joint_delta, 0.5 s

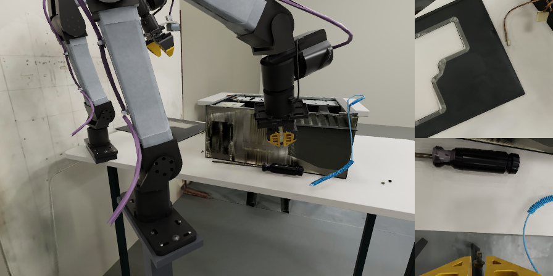R joints -17 78 53 -46 -15 -57, 291 -276 124, 39 16 -91, 65 -75 15, 5. L joints 12 77 99 -84 6 12, 272 272 326, 47 0 -88, -2 -100 -1, 93. Camera -134 -599 289, 54 78 -30, 82 -57 0

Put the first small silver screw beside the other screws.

R378671631530417467496
